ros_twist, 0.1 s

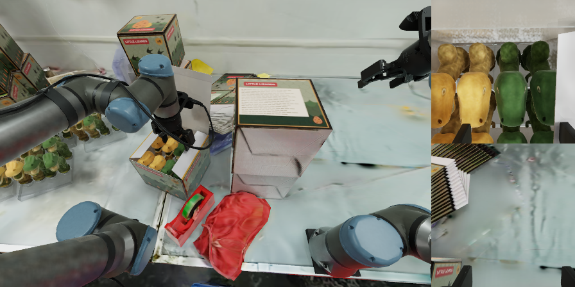R 376 -435 420, 46 2 -89, 4 -100 0, 87. L 280 170 214, 1 0 -100, -35 -94 0, 88. Camera -118 0 756, 61 4 -79, 6 -100 -1

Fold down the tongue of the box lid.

right_twist: {linear: {x: 0.000, y: 0.000, z: 0.000}, angular: {x: 0.00, y: 0.00, z: 0.00}}
right_gripper: {position: 0.087}
left_twist: {linear: {x: 0.030, y: 0.042, z: 0.114}, angular: {x: 0.01, y: 0.02, z: 0.00}}
left_gripper: {position: 0.088}
